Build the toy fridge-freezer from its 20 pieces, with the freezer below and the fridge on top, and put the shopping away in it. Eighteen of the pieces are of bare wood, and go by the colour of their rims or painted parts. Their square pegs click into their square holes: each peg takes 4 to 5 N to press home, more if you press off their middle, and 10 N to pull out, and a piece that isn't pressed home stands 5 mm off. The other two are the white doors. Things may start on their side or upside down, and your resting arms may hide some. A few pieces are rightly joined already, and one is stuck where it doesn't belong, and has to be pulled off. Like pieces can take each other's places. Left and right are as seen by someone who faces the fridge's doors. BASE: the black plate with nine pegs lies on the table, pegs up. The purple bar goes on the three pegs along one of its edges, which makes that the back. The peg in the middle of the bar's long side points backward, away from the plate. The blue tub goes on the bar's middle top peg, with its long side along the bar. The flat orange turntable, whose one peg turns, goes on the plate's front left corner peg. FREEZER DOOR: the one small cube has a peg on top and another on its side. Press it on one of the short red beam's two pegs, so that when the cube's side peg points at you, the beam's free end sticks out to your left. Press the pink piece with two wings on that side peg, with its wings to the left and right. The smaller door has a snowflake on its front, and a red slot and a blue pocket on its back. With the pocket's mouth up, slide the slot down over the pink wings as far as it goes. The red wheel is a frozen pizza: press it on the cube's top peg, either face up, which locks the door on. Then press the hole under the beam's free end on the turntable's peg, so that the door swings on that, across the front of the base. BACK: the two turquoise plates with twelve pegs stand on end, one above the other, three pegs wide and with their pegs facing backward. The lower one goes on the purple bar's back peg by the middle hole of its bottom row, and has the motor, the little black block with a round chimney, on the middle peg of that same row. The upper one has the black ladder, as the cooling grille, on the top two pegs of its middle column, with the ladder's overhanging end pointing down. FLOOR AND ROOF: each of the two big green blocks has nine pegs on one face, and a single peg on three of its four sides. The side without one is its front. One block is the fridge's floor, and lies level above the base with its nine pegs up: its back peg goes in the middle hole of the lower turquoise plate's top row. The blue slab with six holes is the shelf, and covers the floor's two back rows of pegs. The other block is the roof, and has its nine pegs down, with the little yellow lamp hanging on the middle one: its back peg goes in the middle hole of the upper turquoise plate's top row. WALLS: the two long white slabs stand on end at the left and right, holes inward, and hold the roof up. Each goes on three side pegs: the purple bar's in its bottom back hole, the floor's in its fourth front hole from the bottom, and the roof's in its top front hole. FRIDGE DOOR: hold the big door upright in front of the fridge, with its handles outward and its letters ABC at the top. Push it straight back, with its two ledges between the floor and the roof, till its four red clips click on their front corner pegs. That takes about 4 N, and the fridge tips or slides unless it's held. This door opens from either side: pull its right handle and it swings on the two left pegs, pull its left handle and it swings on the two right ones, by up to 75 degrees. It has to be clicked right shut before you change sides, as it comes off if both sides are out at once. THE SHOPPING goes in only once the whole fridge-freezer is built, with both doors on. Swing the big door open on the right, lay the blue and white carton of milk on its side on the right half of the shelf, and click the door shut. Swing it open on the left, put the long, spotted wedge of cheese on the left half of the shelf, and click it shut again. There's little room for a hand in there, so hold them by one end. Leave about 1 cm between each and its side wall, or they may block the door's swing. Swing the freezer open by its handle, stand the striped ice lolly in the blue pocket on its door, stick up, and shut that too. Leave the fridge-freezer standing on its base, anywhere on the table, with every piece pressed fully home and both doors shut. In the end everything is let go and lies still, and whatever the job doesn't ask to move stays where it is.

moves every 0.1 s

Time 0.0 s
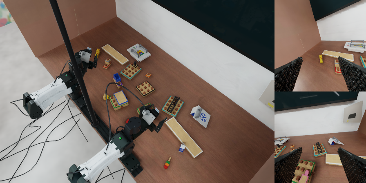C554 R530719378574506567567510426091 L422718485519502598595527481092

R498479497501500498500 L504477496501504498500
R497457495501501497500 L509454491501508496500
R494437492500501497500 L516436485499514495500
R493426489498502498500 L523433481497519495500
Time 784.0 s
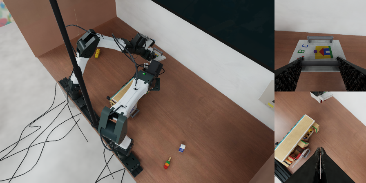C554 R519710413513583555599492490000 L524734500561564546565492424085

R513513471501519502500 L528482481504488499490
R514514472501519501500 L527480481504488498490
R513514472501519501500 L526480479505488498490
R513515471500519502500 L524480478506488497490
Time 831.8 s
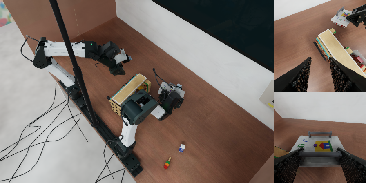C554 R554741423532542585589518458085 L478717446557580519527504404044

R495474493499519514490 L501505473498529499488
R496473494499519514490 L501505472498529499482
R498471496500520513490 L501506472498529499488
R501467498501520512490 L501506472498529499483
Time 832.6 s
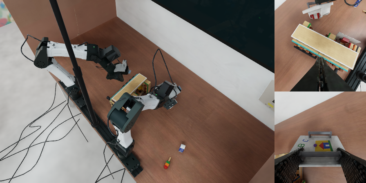C554 R546740418536570561556537425085 L477725433554583488477501403001

R498472499502520512490 L501507470498530499500
R498475499501520513490 L501504470498530498500
R497478499501520513490 L501502469498530498500
R497480500501520513490 L502498474497523497500
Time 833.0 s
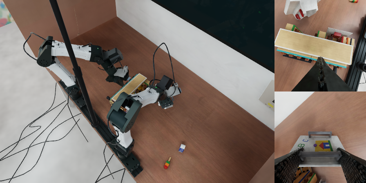C554 R543738416533580550533539414085 L477729427547584474454499411000

R496485500500520514490 L503493481497516496500
R495489499499520515490 L504489487498510495500
R494492499499520515490 L504489489498507496500
R494493500499519515490 L504489491498506496500
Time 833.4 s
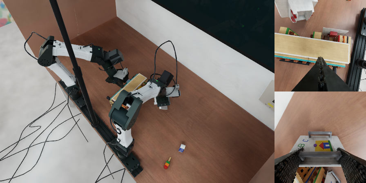C554 R539738414526589538509537408085 L477729425546584471448499415000

R493493500499519516490 L504489491497505496500
R493495499499519516490 L505489492497505496500
R492496499499519516490 L504489492497505496500
R491497500499519517490 L504489492498504496500
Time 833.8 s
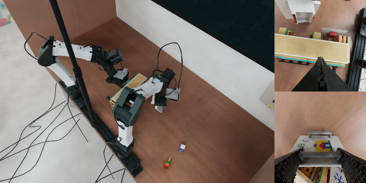C554 R537739411518594528487530406085 L477729425546584471447499415000

R490498501499518518490 L505490493498504497500
R489499501500518518490 L504490493498504497500
R487501501500518518490 L505489493498504496500
R487502500499519518490 L505489493498504496500
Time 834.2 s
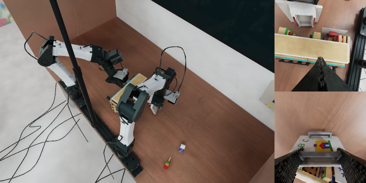C554 R532742411503598520464519409085 L477729425546584470447499415000

R488503499499519519490 L505489493498504496500
R488506500499519519490 L505489493498504496500
R489506500499518518490 L505489493498504496500
R491503501500514514490 L505489493498504496500
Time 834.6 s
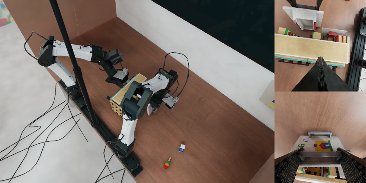C554 R529746410489598515446507416085 L477729425546584470447499415000

R490499504501510510490 L504489493498504496500
R487499506501506508490 L503491495499503497500
R486498507501504507490 L502493497
R487498507501503506490 L501494498
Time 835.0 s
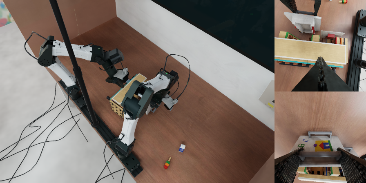C554 R528747410486598516440504420085 L477728424547583468445499417000

R486498508501502505490 L501494498
R486498509501501505490 L500495498
R487498508501501505490 L500495498
R490497506502501504490 L500495499
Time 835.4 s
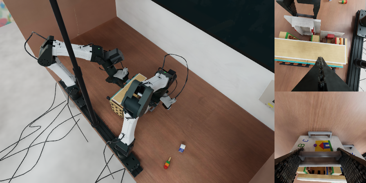C554 R525747412484598515438502421085 L477727423546583468444499417000

R491497504502500504490 L500495499
R493497503502500504490 L500495499
R494497502502500503490 L501495499
R495496502502500503490 L501495499
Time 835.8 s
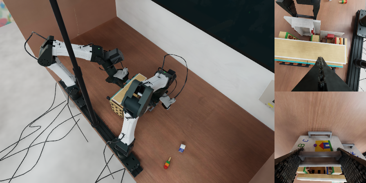C554 R525747412483597515438501422085 L477727423546583468444499417000

R495496502 L501495499
R495496502 L501495499
R495496502 L501495499
R495496502 L500496499
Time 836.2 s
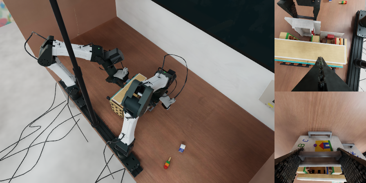C554 R524747413483597516438501422085 L478727423547582468444499417000

R495496502 L500497499
R495496502 L499498499
R496496501 L499498499
R497497501 L499498500
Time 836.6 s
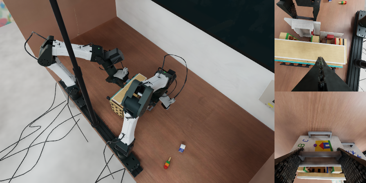C554 R524747413481597517438501422085 L478727423547582467444499417000

R498497500 L499498500
R499497500 L500498500
R499497500 L500498500
R499497500 L500498500
R499498500 L500498500
R499497500 L499498500
R499498500 L500498500
R500498500
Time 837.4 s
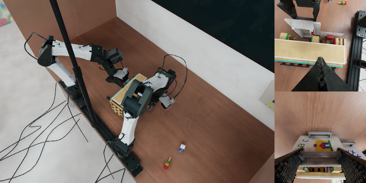C554 R523747413480597517438501422085 L478726423547582467444499417000

R500498500
R500498500
R500498500
R500498500
R500498500 L503504498
R500498500 L505509496499500500500
R500498500 L506514495
R500498500 L503520496499499503500
R500498500 L500526496498499506500
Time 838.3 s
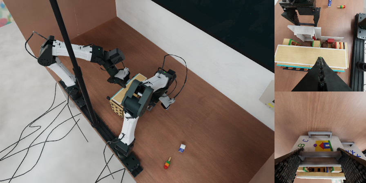C554 R523747413480597517438501422085 L481726422551580467442503419000

R500498500 L497527498498498507500
R500498500 L497525498499498507500
R500498500 L497524497499498506500
R500498500 L497523498499498506500
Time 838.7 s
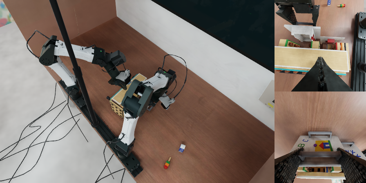C554 R523747413480597517438501422085 L482728420550580466441502419000

L498523500499497505500
R500498500 L500522501499497504500
L498521501499497505500
L495520501499497506500
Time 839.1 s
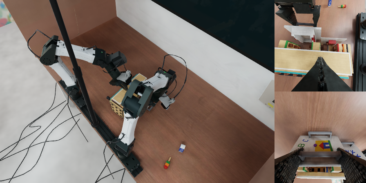C554 R523747413480597517438501422085 L484729420551579466442502419000

L494519500499497506500
L494519500500498506500
L494518501500498506500
L495518502500497506500
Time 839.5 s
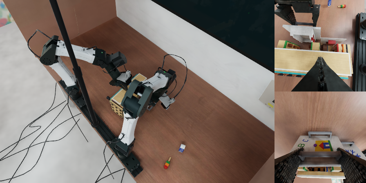C554 R523746413480597517438501422085 L484729420551579466442502419000

L495518502500497505500
L495518502500497505500
L494518502500497506500
L494518502500497506500
L494518502500497506500
L494518502500497506500
L494518502500497506500
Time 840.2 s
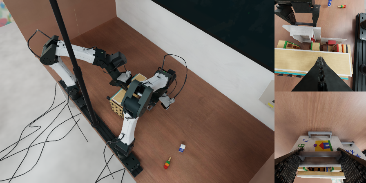C554 R523746413480597517438501422085 L484730420551579466442502419000

L494518503500497506500
L495515503500498505500
L498509502
L498506502
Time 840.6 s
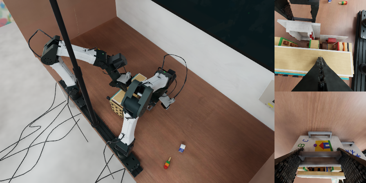C554 R523746413480597517438501422085 L483732420548581466443500418000

L498506502
L498505502
L498505502
L499505502
L498505502
L498505502
L499505502
L498505502
L499505502
L499505502
L498505502
L498505502
L499505502
L498505502
L498505502
L499505502
L498505502
L498505502
L498505502
L499505502
L499505502
L499505502
L499505502
L498504502
L495509503501498503500
L493513505502498504500
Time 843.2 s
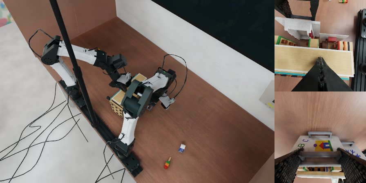C554 R523746413480597517438501422085 L482734420547582466443499418000

L492515506502498505500
L492516506502498506500
L490519506503497507500
L489521507503497508500
L487524508503497509500
L486526508503497510500
L485527508503497510500
L485527508503497510500
L485527507503497510500
L485527507503497510500
L485527507503497510500
L485527508503497510500
L485527508503497510500
L485527507503497510500
L485527507503497510500
R497500502498500500490 L485527507503497510500
R493499504497500500490 L485527507503497510500
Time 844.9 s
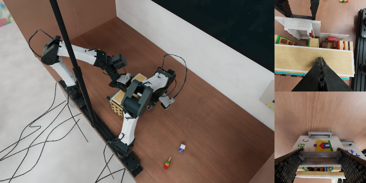C554 R522746413480597516438500421085 L482734420547582466443499418000

R494499505497500500490 L485527508503497510500
R498498507 L485527508503497510500
R502498509 L485527507503497510500
R503498509 L485527507503497510500
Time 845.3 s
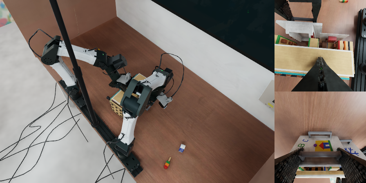C554 R519746413479597514440498420085 L482734420547582466443499418000

R502499509 L485527507503497510500
R501499510 L485527508503497510500
R500500510 L485527508503497510500
R500500511 L485527507503497510500
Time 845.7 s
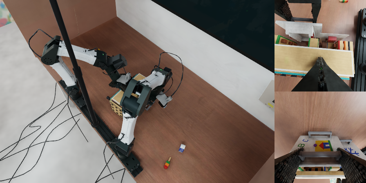C554 R519746414481597513440499420085 L482734420547582466443499418000

R500500510 L485527507503497510500
R500500510 L485527507503497510500
R501500509 L485527507503497511500
R503500508 L485527508503497511500
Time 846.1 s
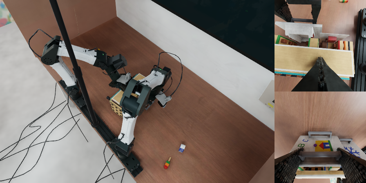C554 R518746414480597513440498420085 L482734420547582466443499418000

R503500508 L485527508503497510500
R503500508 L486527507503497510500
R503500508 L485527507503497511500
R502501507 L485527507503497511500
R501503506 L485527508503497510500
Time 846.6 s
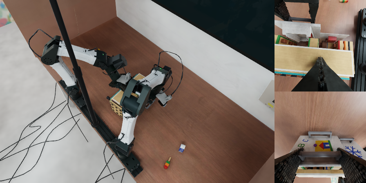C554 R519745415481597514439499421085 L482734420547582466443499418000

R499503503 L486527508503497510500
R499503503 L485527507503497510500
R500504501 L485527507503497510500
R502504500 L485527507503497511500
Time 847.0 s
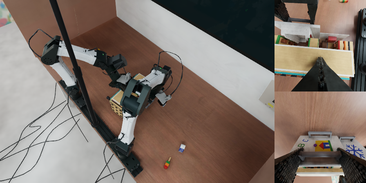C554 R518745416480597515438499422085 L482734420547582466443499418000

R502504499 L485527508503497511500
R502504499 L485527508503497510500
R502504499 L486527508503497510500
R502504500 L485527507503497511500
R502504500 L485527507503497510500
R502504500 L485527507503497510500
R502505499 L485527508503497511500
R502505499 L485527508503497511500
R502504499 L485527507503497510500
R502504498 L486527507503497510500
R502504499 L485527507503497510500
R502504499 L485527508503497511500
R502504499 L485527508503497511500
R502503499 L485527507503497510500
R502503498 L486527507503497510500
R502503499 L485527507503497511500
R502503499 L485527508503497510500
R502503499 L485527508503497510500
R502503499 L485527507503497511500
R502503499 L485527507503497511500
R502503499 L485527507503497510500
R501503499 L486527508503497510500
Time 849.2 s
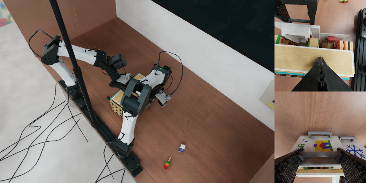C554 R518745417479597514437498422085 L482734420547582466443499418000

R501502498 L485527508503497511500
R501501498 L485527507503497511500
R501501498 L485527507503497510500
R500501499 L486527508503497510500
R499501500500500500490 L485527508503497511500
R499501501 L485527507503497511500
L485527507503497510500
R498501501 L486527507503497510500
R498501501 L485527508503497511500
R498501501 L485527508503497511500
R497501502 L485527507503497510500
R497500502 L486527507503497510500
R498500502 L485527507503497511500
R497500502 L485527508503497511500
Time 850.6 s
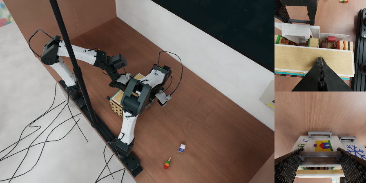C554 R518746417480597514438498422085 L482734420547582466443499418000

R497500501 L485527508503497510500
R497501500 L486527507503497510500
R496501500 L485527507503497511500
R496500501 L485527507503497510500
R496500502 L485527508503497510500
R497500501 L485527508503497511500
R497500501 L485527507503497511500
